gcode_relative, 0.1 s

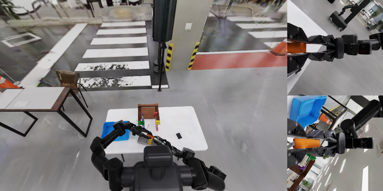R 332 -35 249, 54 83 13, 64 -51 57, 22. L 348 2 265, -30 -85 -43, -64 51 -57, 22. Camera -84 47 1376, 65 1 -76, -2 -100 -3

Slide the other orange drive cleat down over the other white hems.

T1 G91 G1 X0.0 Y0.0 Z0.0 A0.0 B0.0 C0.0 S0.0
T2 G91 G1 X-1.0 Y-1.0 Z0.0 A0.0 B0.0 C0.0 S0.0
